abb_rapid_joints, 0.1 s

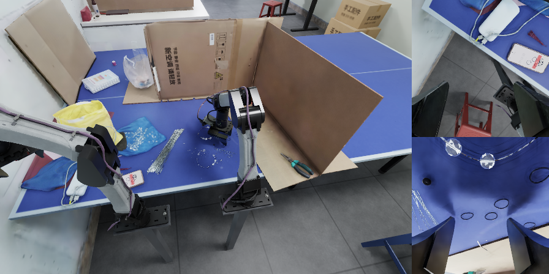R joints 4 115 77 -51 0 -53, 344 -214 21, 1 1 -100, 84 -55 0, 70. L joints 79 89 116 -92 23 39, 97 476 330, 45 31 -84, 57 -82 1, 87. Camera -306 14 793, 66 -12 -75, -18 -98 0
T_ROB_R: MoveAbsJ [4.1,114.9,77.0,-51.4,-0.4,-52.8], vmax, fine, tool0;
T_ROB_R: g_MoveTo 69.9;
T_ROB_L: MoveAbsJ [79.4,88.6,115.9,-92.5,22.8,39.2], vmax, fine, tool0;
T_ROB_L: g_MoveTo 87.0;

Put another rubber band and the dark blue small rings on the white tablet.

T_ROB_R: MoveAbsJ [4.1,117.3,76.8,-50.9,-0.5,-51.7], vmax, fine, tool0;
T_ROB_R: g_MoveTo 64.8;
